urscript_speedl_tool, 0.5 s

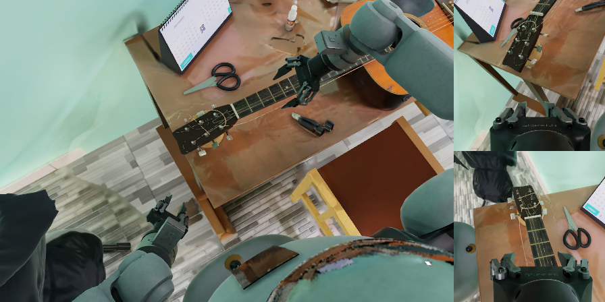R 130 943 438, -56 83 -9, -23 -4 97, 77. L -121 987 174, 9 78 62, 83 29 -47, 32. Camera 1111, 0 96 29, 100 0 0

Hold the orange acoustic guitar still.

speedl(in_tool([0.032, 0.012, 0.057, 0.17, -0.08, -0.17]), a=5) # right
rq_move(65) # right
speedl(in_tool([0.075, 0.000, 0.083, -0.02, 0.13, 0.35]), a=5) # left
rq_move(178) # left
